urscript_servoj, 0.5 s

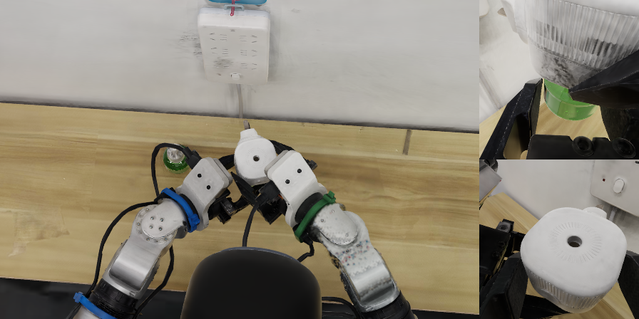R joints -25 -17 22 -27 17 47 16, 294 25 206, 59 73 -36, 78 -63 0, 61. L joints -12 20 -14 -17 -9 25 -26, 292 27 166, 66 -67 -34, -71 -70 0, 43. Camera 15 7 1175, 28 4 -96, 14 -99 0
servoj([-0.4401, -0.3035, 0.3772, -0.4791, 0.2928, 0.8235, 0.2870]) # right
rq_move(65) # right
servoj([-0.2099, 0.3523, -0.2358, -0.2972, -0.1532, 0.4346, -0.4568]) # left
rq_move(120) # left

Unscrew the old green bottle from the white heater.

servoj([-0.6533, -0.4654, 0.3939, -0.1008, 0.3505, 0.5100, 0.7893]) # right
rq_move(105) # right
servoj([-0.4350, 0.4993, -0.2352, 0.0613, -0.2492, 0.1963, -0.8890]) # left
rq_move(158) # left
